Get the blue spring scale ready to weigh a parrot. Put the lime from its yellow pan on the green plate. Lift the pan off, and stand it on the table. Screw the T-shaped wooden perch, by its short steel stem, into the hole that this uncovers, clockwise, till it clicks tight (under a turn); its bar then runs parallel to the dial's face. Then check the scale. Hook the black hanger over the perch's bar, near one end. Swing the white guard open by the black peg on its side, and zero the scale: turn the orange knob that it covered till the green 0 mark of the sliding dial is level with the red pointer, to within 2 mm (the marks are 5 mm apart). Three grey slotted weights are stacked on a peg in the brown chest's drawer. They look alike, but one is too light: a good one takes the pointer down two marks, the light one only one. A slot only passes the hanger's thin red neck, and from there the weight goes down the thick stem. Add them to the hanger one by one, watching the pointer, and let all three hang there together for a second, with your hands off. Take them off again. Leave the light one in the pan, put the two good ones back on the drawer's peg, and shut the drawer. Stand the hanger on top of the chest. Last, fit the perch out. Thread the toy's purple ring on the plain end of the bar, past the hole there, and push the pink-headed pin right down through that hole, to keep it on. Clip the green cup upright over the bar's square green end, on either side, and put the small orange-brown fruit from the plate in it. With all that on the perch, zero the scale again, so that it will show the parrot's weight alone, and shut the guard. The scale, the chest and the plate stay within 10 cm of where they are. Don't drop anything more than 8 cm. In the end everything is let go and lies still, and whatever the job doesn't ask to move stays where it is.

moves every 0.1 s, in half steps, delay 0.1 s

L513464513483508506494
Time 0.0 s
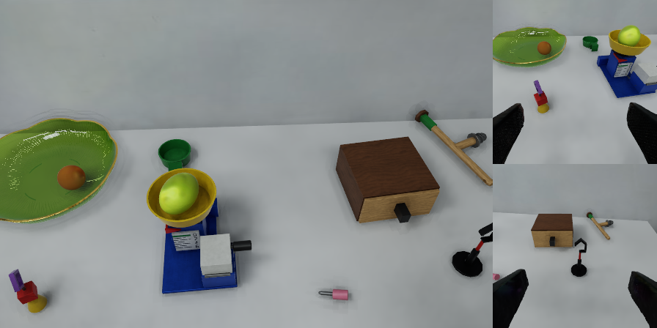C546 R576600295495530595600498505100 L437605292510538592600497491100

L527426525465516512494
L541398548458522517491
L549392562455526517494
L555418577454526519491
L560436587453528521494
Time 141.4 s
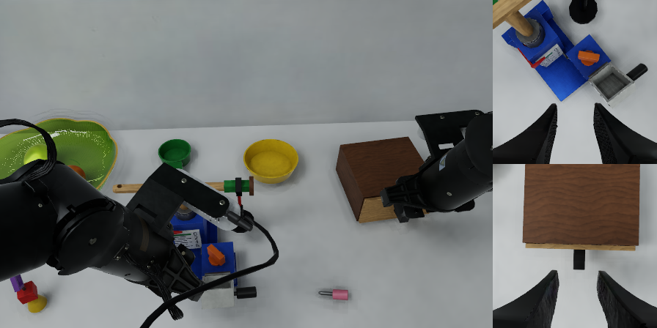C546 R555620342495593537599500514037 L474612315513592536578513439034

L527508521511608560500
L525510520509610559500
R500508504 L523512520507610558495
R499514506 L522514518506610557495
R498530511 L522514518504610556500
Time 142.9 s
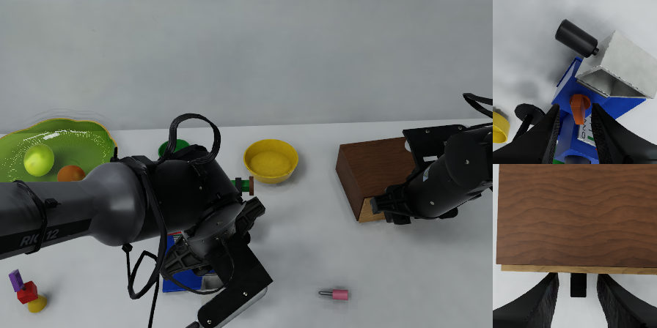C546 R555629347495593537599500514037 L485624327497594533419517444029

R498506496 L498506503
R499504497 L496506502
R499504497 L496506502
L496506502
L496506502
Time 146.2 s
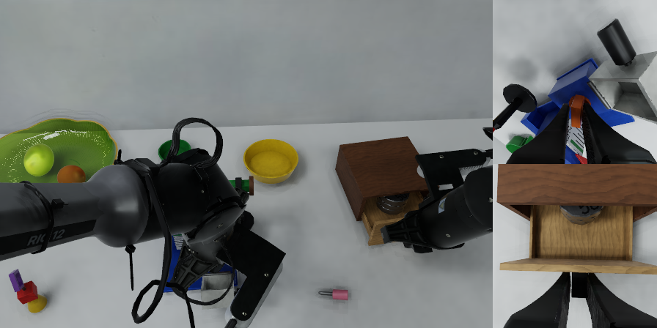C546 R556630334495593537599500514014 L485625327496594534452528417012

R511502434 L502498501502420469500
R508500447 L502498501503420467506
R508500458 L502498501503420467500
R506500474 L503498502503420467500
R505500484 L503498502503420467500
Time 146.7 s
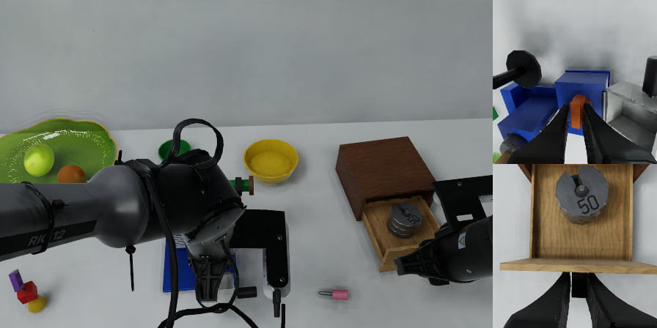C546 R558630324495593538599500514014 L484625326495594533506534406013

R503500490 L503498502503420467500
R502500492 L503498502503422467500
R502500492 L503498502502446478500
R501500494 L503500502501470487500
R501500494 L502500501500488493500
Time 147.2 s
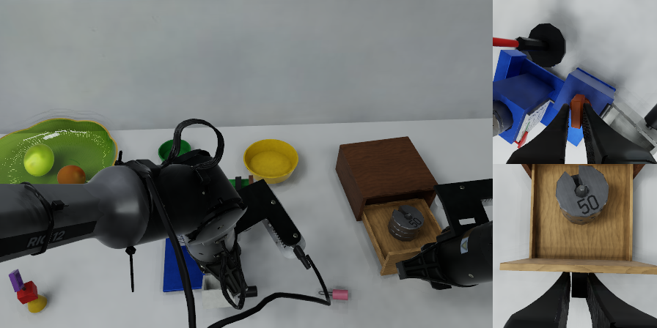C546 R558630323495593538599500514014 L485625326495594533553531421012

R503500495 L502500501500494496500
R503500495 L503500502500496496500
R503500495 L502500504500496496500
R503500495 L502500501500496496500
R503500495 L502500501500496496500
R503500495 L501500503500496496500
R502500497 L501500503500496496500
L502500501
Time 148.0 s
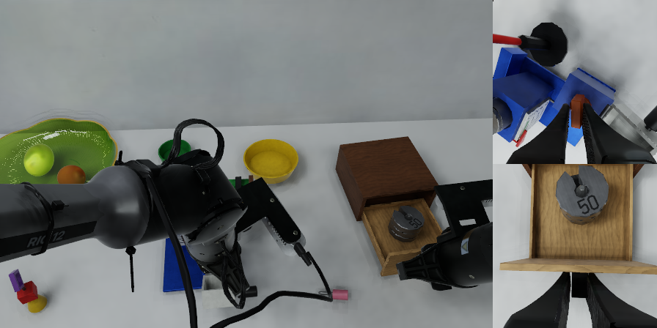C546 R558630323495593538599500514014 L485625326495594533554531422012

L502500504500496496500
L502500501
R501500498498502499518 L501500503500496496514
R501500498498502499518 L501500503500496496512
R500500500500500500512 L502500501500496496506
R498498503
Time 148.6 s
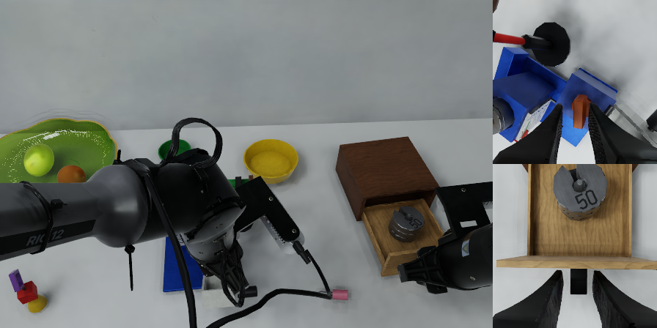C546 R558630322496593536599499513029 L484625327495594533555531422024

R497496505 L504500498
R496496507 L504500498
R497456501 L504470486500492496500
R499418495 L502440473500488493500
R492414533508494502500 L494442466500466481504
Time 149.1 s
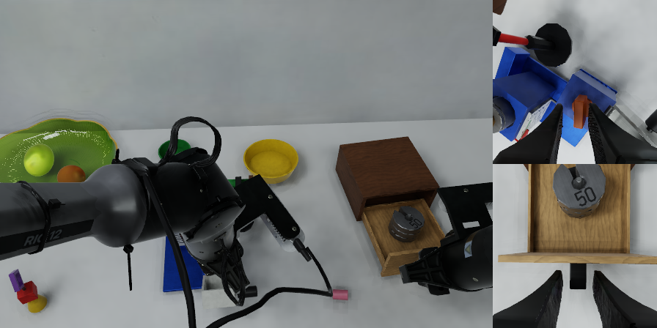C546 R559628321496593536599499513029 L485623326496594534557530424024

R486428575514490504500 L492458467501448470500
R480448612519486504506 L489480468499426458507
R479466622518486506506 L486492469498414452505
R485488591514490504525 L487494471497408447507
R492500560510494503523 L486494473495406446505
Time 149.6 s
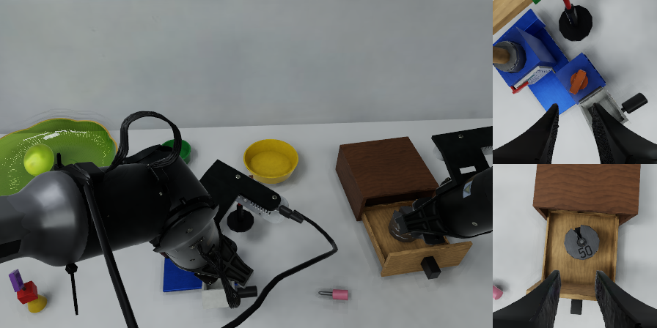C546 R556617334493591541598499521038 L482617319501594533588515455032

R496502535508498502513 L485492475493406445507
R498496527507500504500 L485492475493406445505
R497492524507500504500 L487492476490406446507
R498492522507500504500 L487492476489406444505
R498492522506502501500 L485492477484406444507
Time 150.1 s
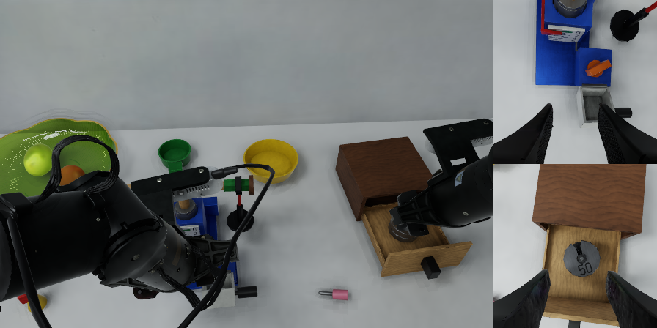C546 R555619337491591542597499523055 L479617314512593534596481520043

R498490522506502501500 L485494475483406443505
R499490521505502503500 L491494483488438461500
R498492520506502501500 L498494492494468478500
R499492518506502501500 L502494501500490493500
R498492520505502503500 L502494501
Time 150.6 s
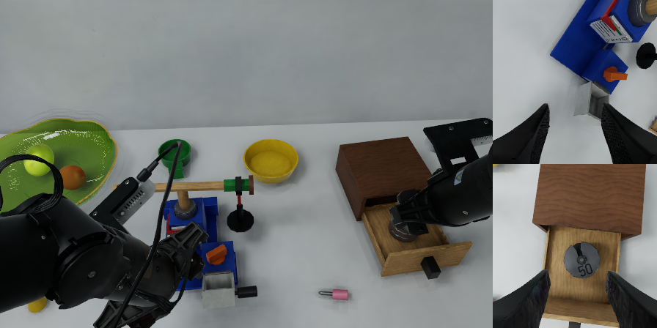C546 R555618338491590542597499523055 L477617310520592534568462562049

R498492520506500501500 L502494501
R499492518506500501500 L501494503
R499492518506500501500 L501494503
R498492520506500501500 L501494503
R498492520506500501500 L502494501
R499492518506500501500 L502494501
R499492518506500501500 L501494503
R498492520506500501500 L501494503
R498492520506500501500 L501494503
R499492518506500501500 L501494503
R499492518506500501500 L501494503
R498492520506500501500 L502494501
R498492520506500501500 L502494501
R499492518506500501500 L501494503
R498492520506500501500 L501494503
R498492520506500501500 L501494503
R499492518506500501500 L501494503
R499492518506500501500 L501494503
R498492520506500501500 L502494501
R498492520506500501500 L502494501
R498492520506500501500 L501494503
R497498521510484503500 L501494503
R496506526513468505500 L501494503
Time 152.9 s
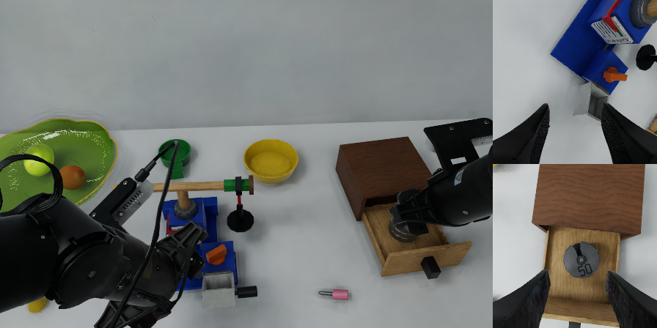C546 R555618338491590542597499523055 L477617310520592534567462564049

R496512526515456506500 L501494503
R498518520515454506500 L501494503
R500524516513460505500 L502494501
R502524513511470504500 L502494501
R503522511510480503500 L501494503
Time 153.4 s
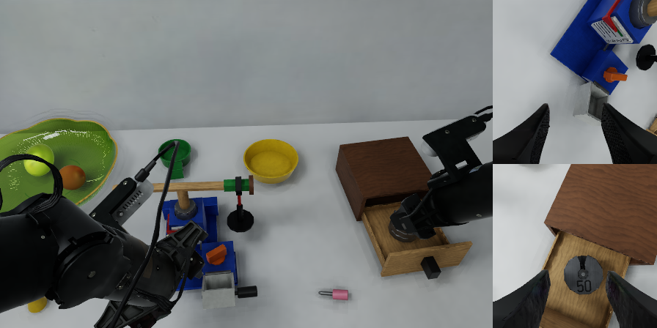C546 R554621341474586544587500550055 L477617310520592534567462564049

R504516509508488502500 L501494503
R505516508504496500500 L501494503
R508516507 L501494503
R508520507 L501494503
R507522504 L501494503
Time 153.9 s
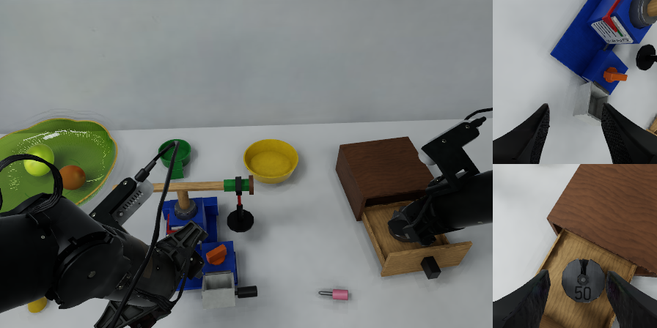C546 R554624341470584544582500557055 L477617310520592534567462564049

R507516504 L502494501
R505510503 L502494501
R504504505 L502494501
R505504503 L501494503
R505504503 L501494503
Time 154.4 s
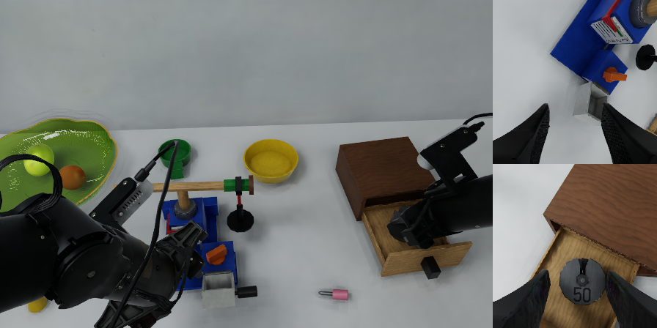C546 R554626342470584545582500557055 L477617310520592534567462564049

R505504503 L501494503
R505504503 L501494503
R505504503 L501494503
R505504503 L502496501
R503504502 L502496501
L502496501
L501496503
L499496502
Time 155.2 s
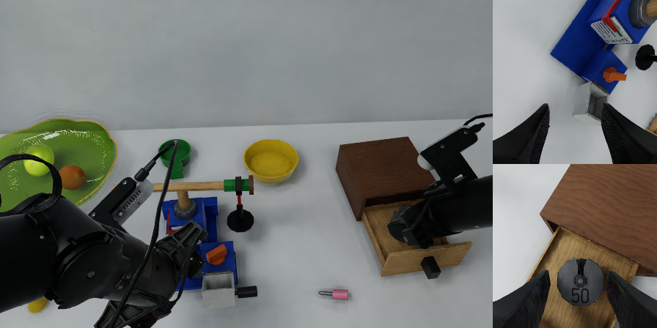C546 R554627342470584545583499556055 L477616310520592534567462564049

L501496503
L502496501
L502496501
hold
hold
L502496501
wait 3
R500498500500500500495
R500498500500500500495
R500500500500500500492
R500500500500500500492
R500498500500500500492
R500500500500500500492
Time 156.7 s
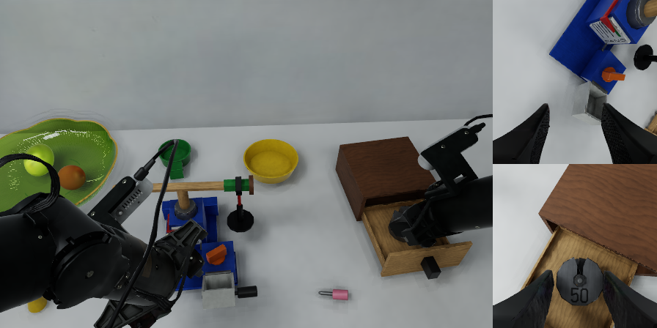C546 R554627342470584545583499556046 L477616310521592534567461564049

R500500500500500500492
R500500500500500500492
R500500500500500500495
R500500500500500500495
R500476500500500500506
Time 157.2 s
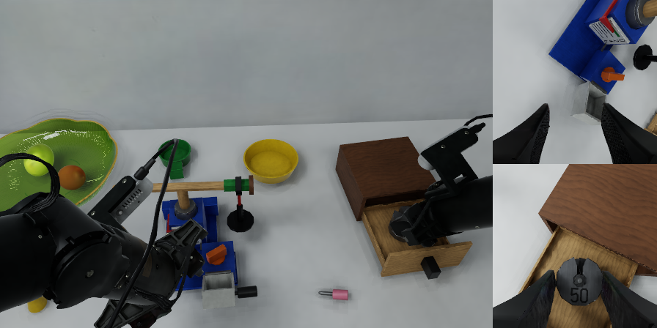C546 R554627342470584545583499556044 L477616310521592535567461564049

R498452499
R466430498502498501500
R436414502503494499500
R405426499501476498500
R392444494499458495500
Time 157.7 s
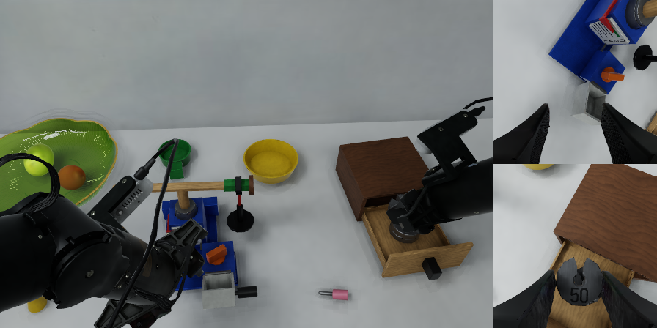C546 R550618342470585544583500556044 L477616310521592535567461563049

R396464492499440495500
R402478493497432493500
R406488491499426495500
R402490488498424499500
R397490490502424504500
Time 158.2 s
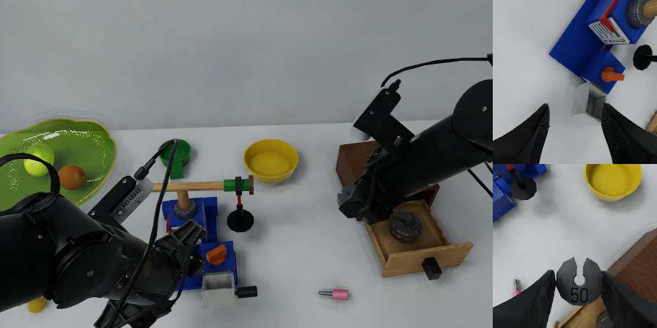C546 R530614341458587528554499584044 L477616310521592535567461563049

R392488490503424507500
R393490492503440507500
R395492493503456507500
R405494495501474505500
R412496499501486505500
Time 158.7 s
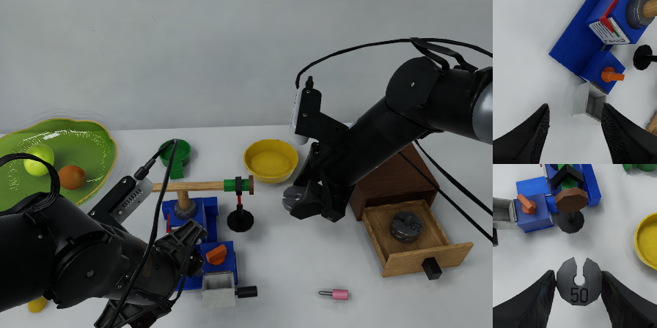C546 R511614341448585510516498599044 L477616310521592535567461563049

R441494498501494503500
R466492498
R483488497
R489488498
R490488497
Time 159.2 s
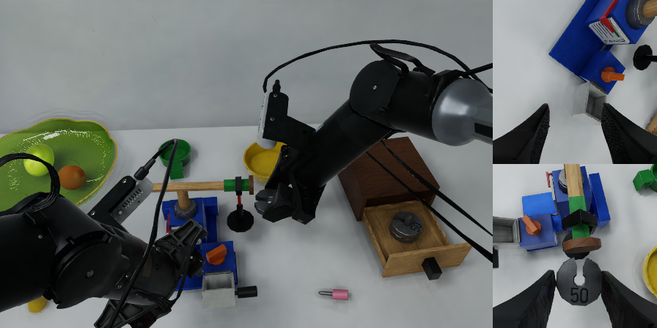C546 R503615341447584507512499599044 L477616310521592535567461563049

R490490497
R492490498
R492488498
R490488497
R490490497
R490490497
R490488497
R492488498
R490490497
R490490497
R490488497
R492490498
R492490498
R490488497
R490490497
R492490498
R490490497
R490490497
R490488497
R490490497
R485490498
R479490497
R479490497
R478490498502496501500
R477490500
R479490499
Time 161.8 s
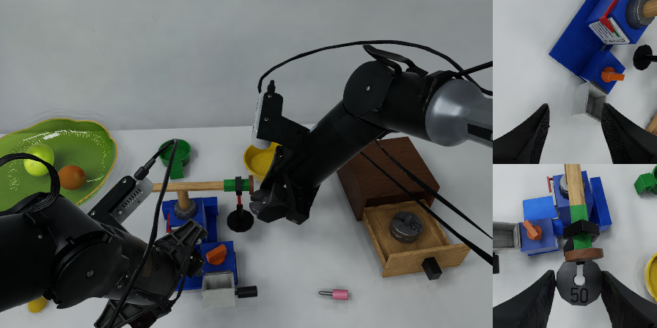C546 R501615341447584507512499599044 L477616310520592535567461563049

R483490497
R490490497
R492490498
R492490498
R492490498
R492490498
R492490498
R492490498
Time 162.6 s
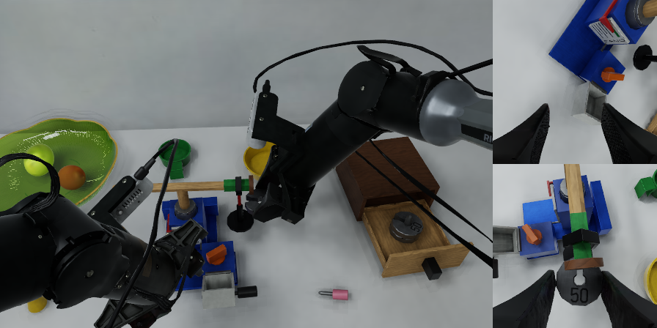C546 R500615341446584507511499599044 L477616310520592535567461563049

R493492496
R495494497
R498496499
hold
hold
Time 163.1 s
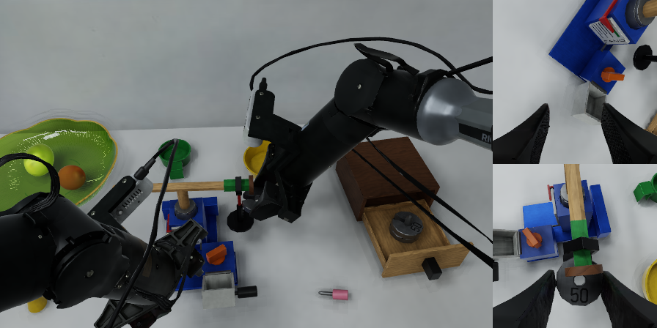C546 R499614341446584507511498599044 L477616310520592535567461563049

hold
R490498501
R481498500
R482500499
R484502500
R486502501
R483502501
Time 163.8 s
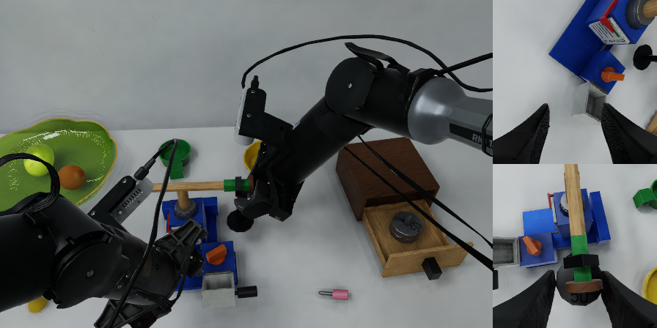C546 R496613341446584508511498599044 L477616310520592535567461563049

R481502500
R481502500
R486502501
R491504499
R497504498
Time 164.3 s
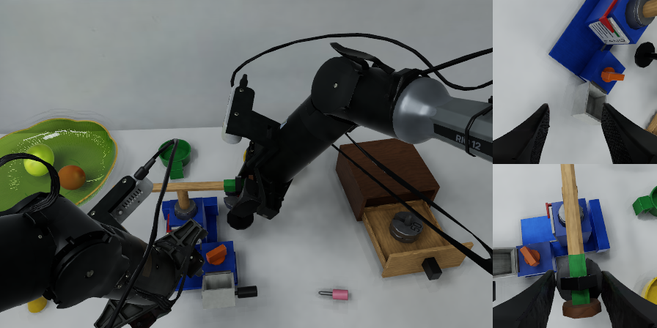C546 R492613342446584508511498599044 L477616310520592535567461563049

hold
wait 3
R501510498
R501518498
R500524500
R500526500
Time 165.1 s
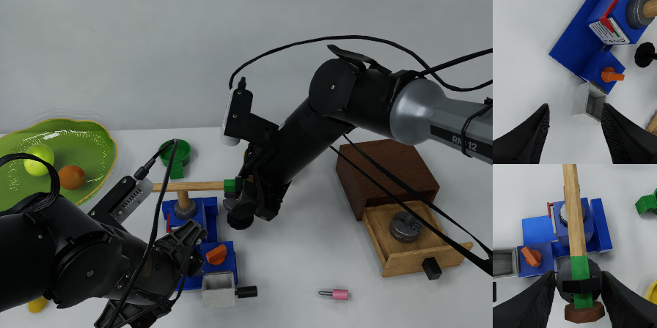C546 R492614341447584507510499599044 L477616310520592535567461563049

R500522500
R498518499
R497518501
R497520501
R497520501
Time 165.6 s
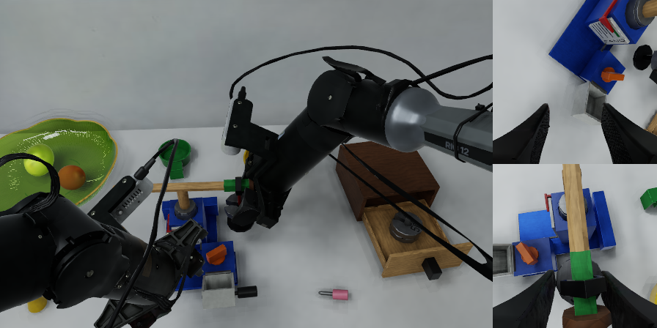C546 R492618341447585507510498599044 L477616310520592535567461563049

R497514501
R497508501
R497504501
hold
hold
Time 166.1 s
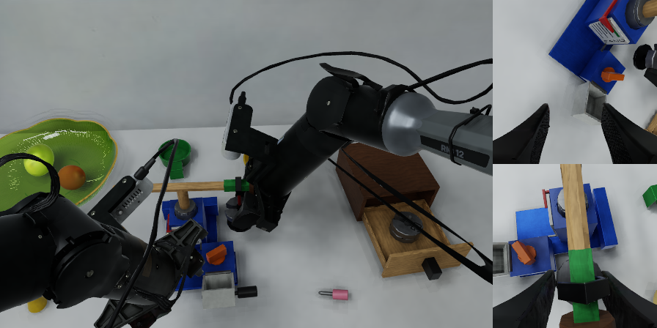C546 R492620341447585507510499599044 L477616310520592535567461563049

hold
hold
hold
R501500498499500502514
R501500498499500502514
